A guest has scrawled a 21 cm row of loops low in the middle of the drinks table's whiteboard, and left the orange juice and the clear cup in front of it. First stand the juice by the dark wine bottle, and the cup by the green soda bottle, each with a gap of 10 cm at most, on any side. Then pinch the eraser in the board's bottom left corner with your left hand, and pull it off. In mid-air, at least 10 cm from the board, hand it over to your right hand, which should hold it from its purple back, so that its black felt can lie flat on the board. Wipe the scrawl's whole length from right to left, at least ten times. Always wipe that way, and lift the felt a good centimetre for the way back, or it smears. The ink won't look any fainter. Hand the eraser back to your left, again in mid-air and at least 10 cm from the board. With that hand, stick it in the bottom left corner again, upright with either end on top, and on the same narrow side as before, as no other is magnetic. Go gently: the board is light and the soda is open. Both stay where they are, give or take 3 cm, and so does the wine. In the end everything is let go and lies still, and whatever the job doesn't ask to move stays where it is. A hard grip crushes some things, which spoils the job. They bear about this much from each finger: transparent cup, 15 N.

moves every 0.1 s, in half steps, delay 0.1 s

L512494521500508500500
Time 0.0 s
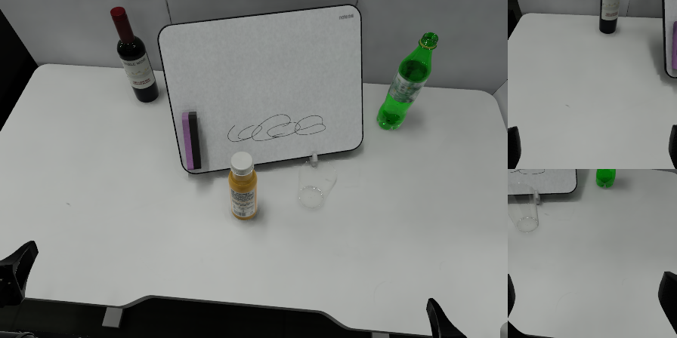C559 R569613272501554584600492504101 L418612288502555584600498498102

L523486542500516500500
L550480575502530502500
L573476597504540500500
L596482606504546500495
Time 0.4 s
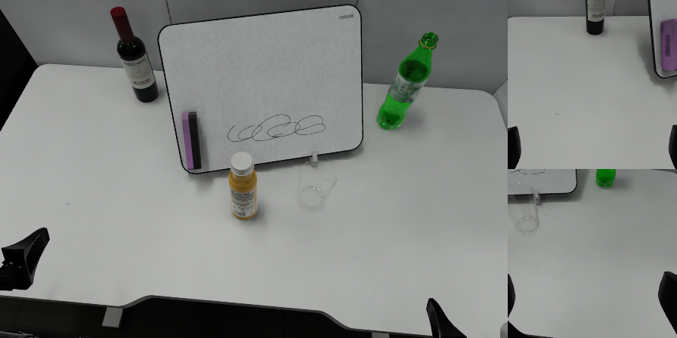C559 R569613272501554584600492504101 L423610295510556582599499488102

L610490605506548497495
L623502593506546499495
L630510585508544497500
L634520568508540497500
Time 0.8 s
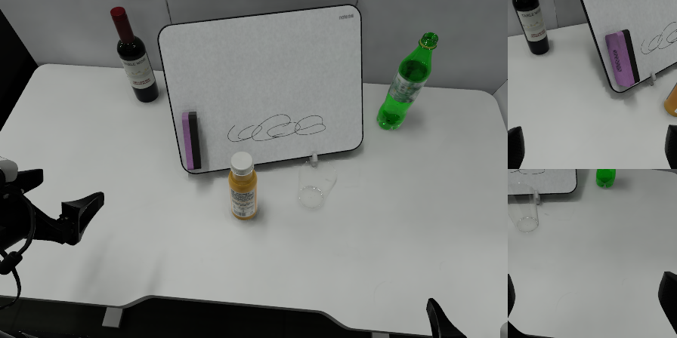C559 R569613272501554584600492504101 L441612311533557575592499461096

L637526558508540497500
L643536537506540495495
L641544525508538495495
L634548510508536495500
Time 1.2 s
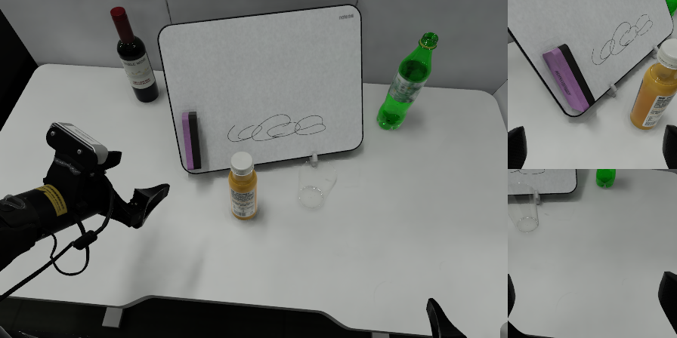C559 R569613272501554584600492504101 L464619319549557566580499440093

L625550501506532495500
L596538494506524495500
L574528492506518495500
L542510498506510495500
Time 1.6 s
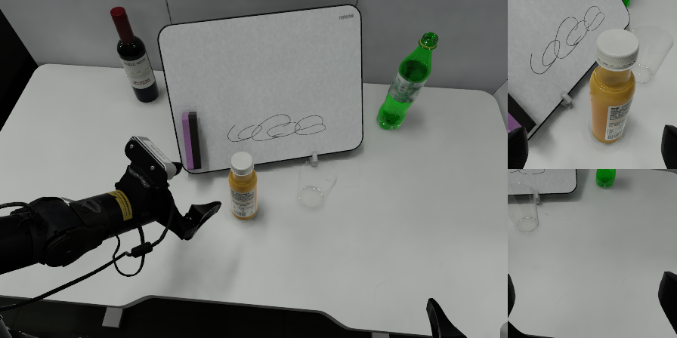C559 R569613272501554584600492504101 L482629318560557556568500427092

L522500502504504496500
L510494503
L508494503
L506494503
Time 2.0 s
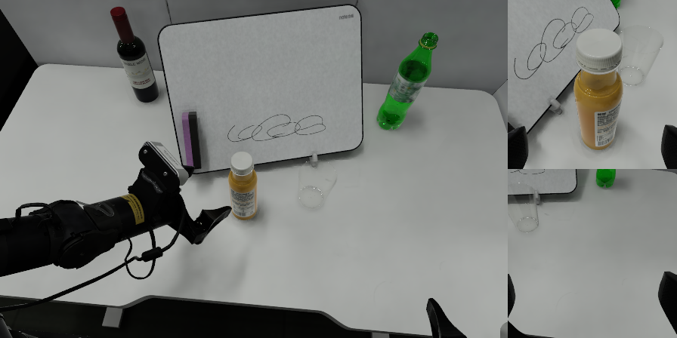C559 R569613272501554584600492504101 L485631317562556555566500425092

L506494503
L506494503
L504496502
hold
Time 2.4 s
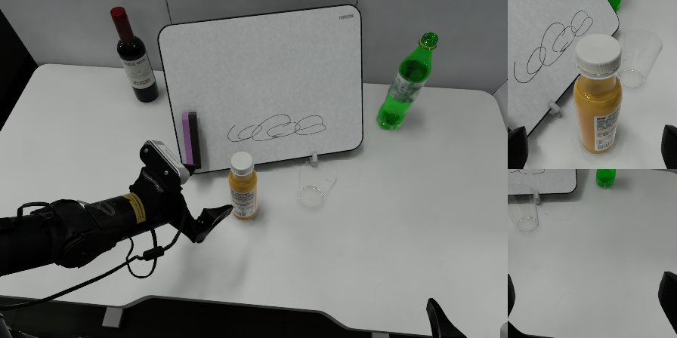C559 R569613272501554584600492504101 L486630318563555555566500425092

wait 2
L515510510500500500495
L531522523500500500495
L546536535502502500495
L553544543
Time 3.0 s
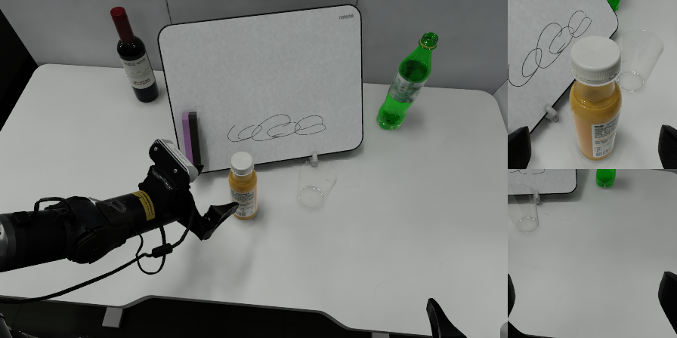C559 R569613272501554584600492504101 L489633320563555555566500425087

L548540539
L542534534
L531522525
L522516518
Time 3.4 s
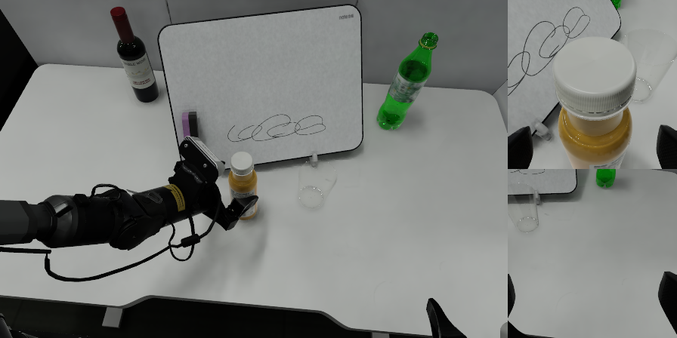C559 R569613272501554584600492504101 L497640326563555555566500425085

L515510512
L511510509
L507506505500500500460
L502502504500500500460
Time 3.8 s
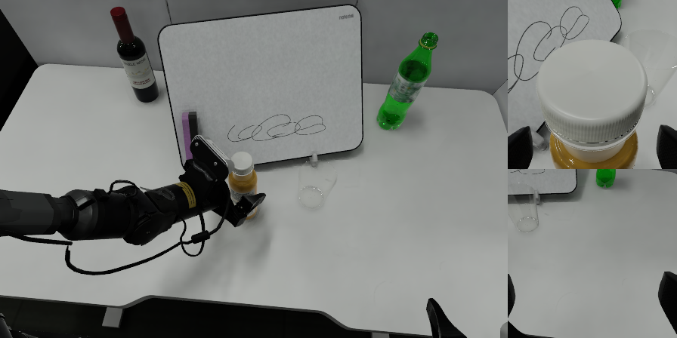C559 R569613272501554584600492504101 L500642329563555555565500424077

L500498502500500500475
L498498502500500500492
L498498502500500500492
L498498502500500500492
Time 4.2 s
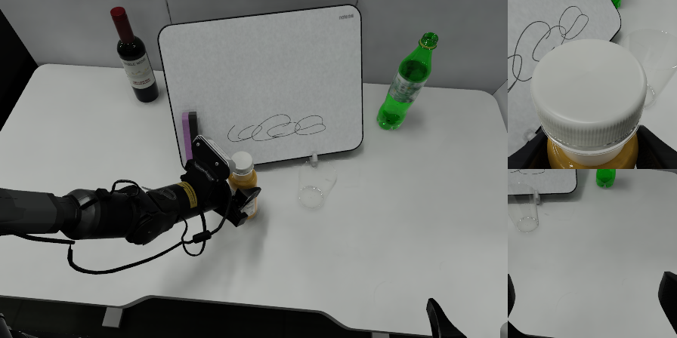C559 R569613272501554584600492504101 L500642329563555555565500424053

hold
hold
hold
hold
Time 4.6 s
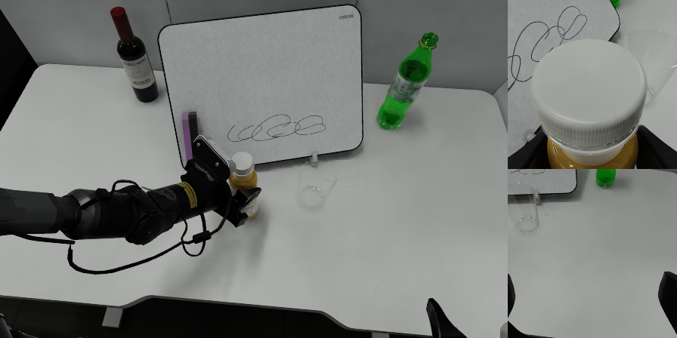C559 R569613272501554584600492504101 L500642328564555554565500424053

L507466505502500498490
L513432511504500496490
L513392511504500496490
L515358512507500491490
L505344510509500491490
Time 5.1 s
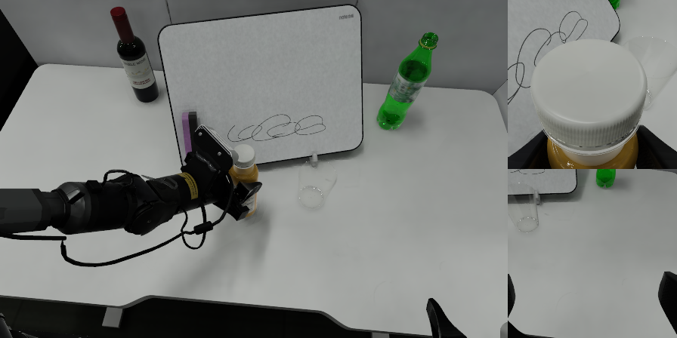C559 R569613272501554584600492504101 L501636329562558553565500424053

L492346503509500491490
L452368505508492495490
L419388511506484495490
L379424519506472495490
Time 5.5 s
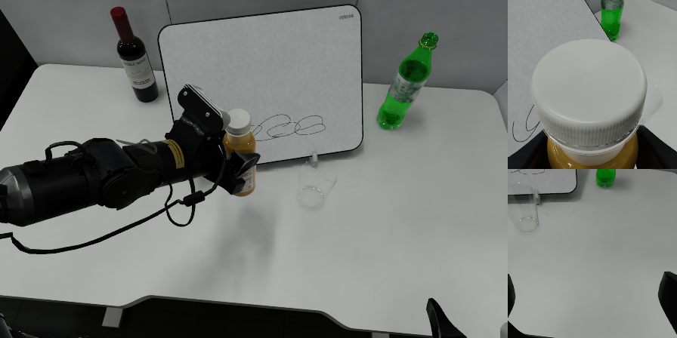C559 R569613272501554584600492504101 L497615330562556555567499426053

L358450523506466495490
L349474534508460497490
L350486542506456497490
L369490572508454497490
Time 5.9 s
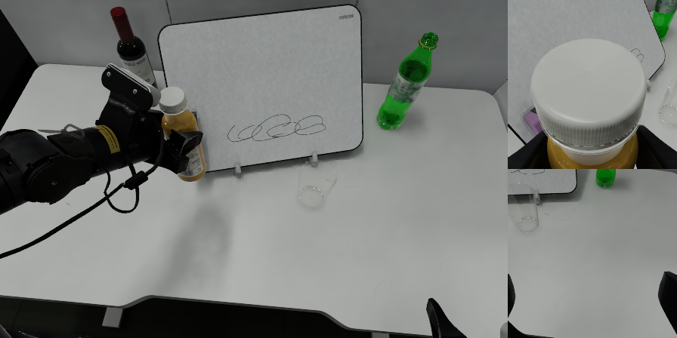C559 R569613272501554584600492504101 L474610335549556567581499441053

L384490597510454497490
L400494619510458497490
L412496634512464497490
R496496523498496500500 L420498639513468495490
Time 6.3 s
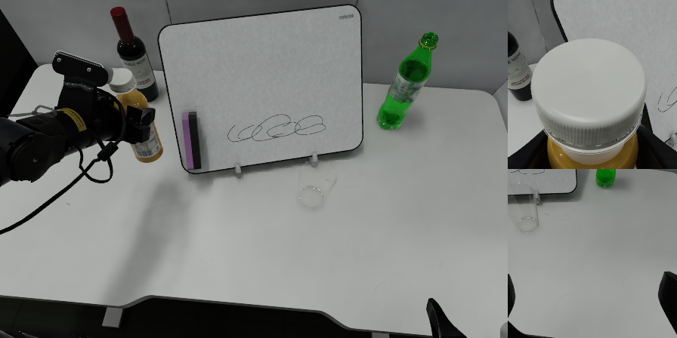C559 R569613272501554584600492504101 L453614350528559576594500465053

R491490545494494501500 L420502639515470494490
R479490585490488501500 L416510634516472496490
R470490614490484501500 L409516628516472498490
R454498632490480501500 L404520619516474500490
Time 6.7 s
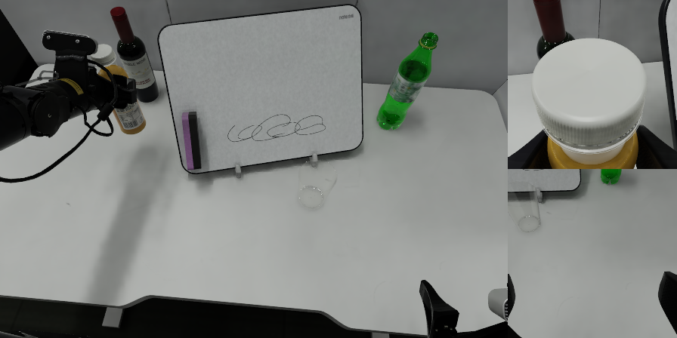C559 R567613280498559581599493508101 L439622371514559580599499483053

R442508637492478501500 L399524611516474500490
R434526632492480501500 L415528588516480500490
R431540624492480499500 L431530568516484500490
R424556613492482499500 L463528544516492502490
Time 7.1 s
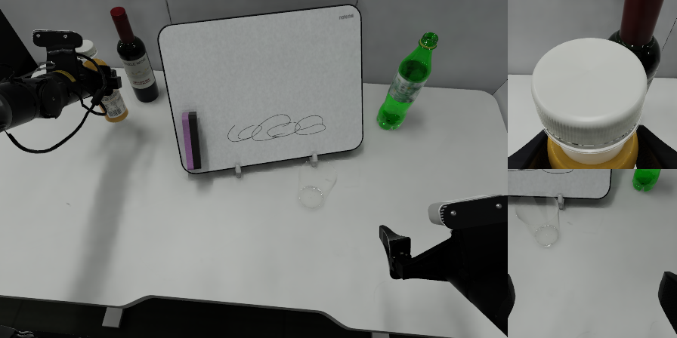C559 R558618301488566574598495521101 L423633386503558581600499497053

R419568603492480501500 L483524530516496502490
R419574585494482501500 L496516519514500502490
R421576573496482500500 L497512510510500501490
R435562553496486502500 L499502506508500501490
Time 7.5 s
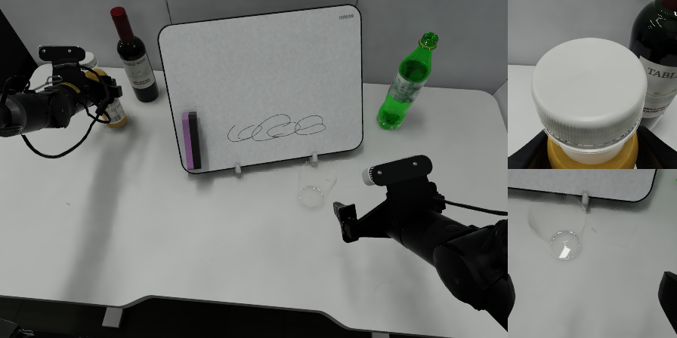C559 R545632316481573566595496531101 L420642390500557582600499500053

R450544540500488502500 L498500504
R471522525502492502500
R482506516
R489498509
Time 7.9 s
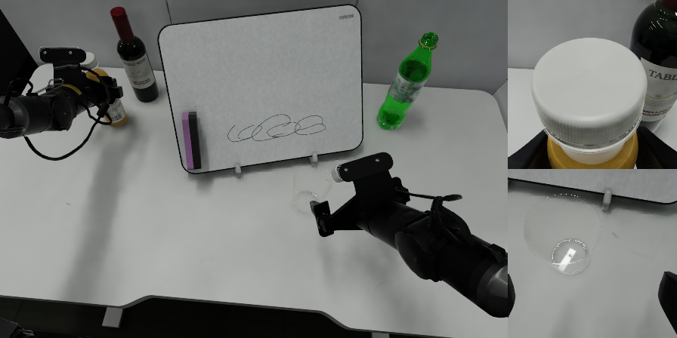C559 R539640321478575563593497536101 L420642390500555583600499500053

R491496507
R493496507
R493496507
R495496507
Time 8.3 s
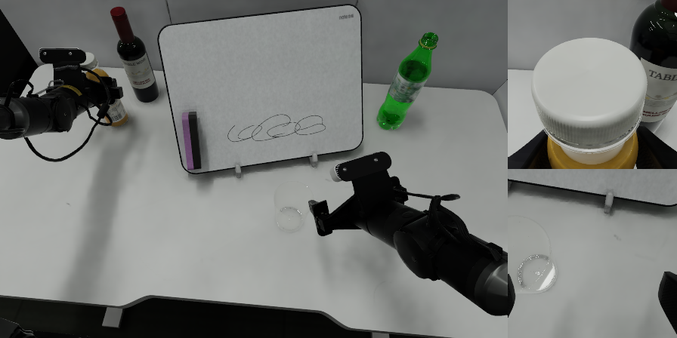C559 R538640321477574563593498536101 L420642390500554584600500500053

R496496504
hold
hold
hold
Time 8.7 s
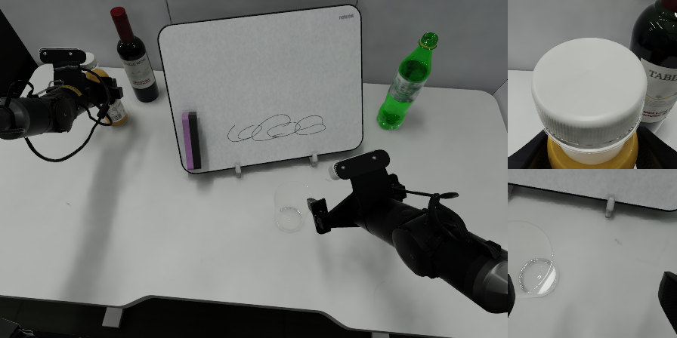C559 R538640322477573564593497537101 L420642390500554584600500500053

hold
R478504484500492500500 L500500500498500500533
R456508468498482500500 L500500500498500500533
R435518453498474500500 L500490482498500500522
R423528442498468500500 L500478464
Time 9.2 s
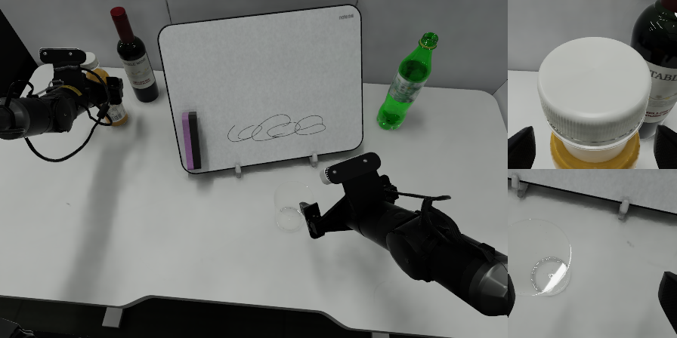C559 R533640320472573562590497543101 L420642390500554584600500500083

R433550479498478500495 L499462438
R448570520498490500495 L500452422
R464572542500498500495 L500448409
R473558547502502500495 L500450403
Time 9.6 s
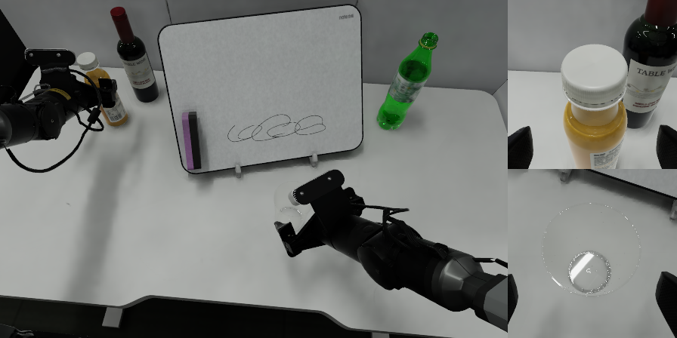C559 R522649317465575557584498554097 L419634381500552585600500500085

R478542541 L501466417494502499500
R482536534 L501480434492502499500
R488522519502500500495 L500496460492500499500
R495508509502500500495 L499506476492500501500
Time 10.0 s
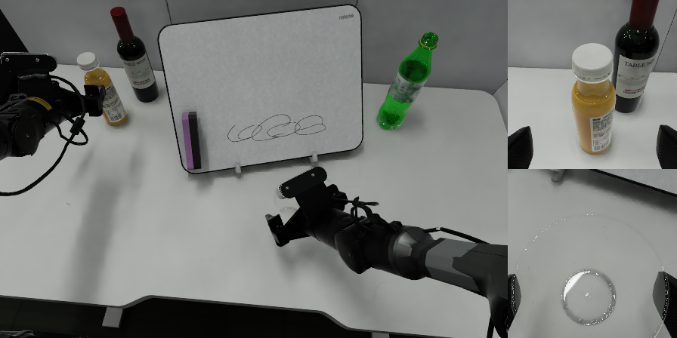C559 R518657324466574558585498553092 L420626370501552585600500499085

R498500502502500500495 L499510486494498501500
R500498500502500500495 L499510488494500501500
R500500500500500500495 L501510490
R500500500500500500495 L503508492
